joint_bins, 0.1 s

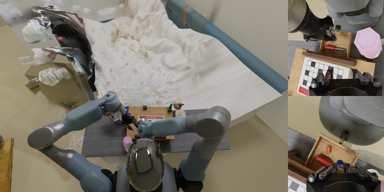R joints -83 -79 82 129 23 29 -39, 226 -23 208, 0 -1 -100, -41 91 -1, 15. L joints -71 -42 83 -111 -38 -29 71, 325 52 290, -18 -39 -90, -14 92 -37, 40. Camera -92 0 1296, 56 -2 -83, -5 -100 -2

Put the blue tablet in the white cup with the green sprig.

127 138 127 122 136 130 113 20 128 128 128 128 128 128 128 99
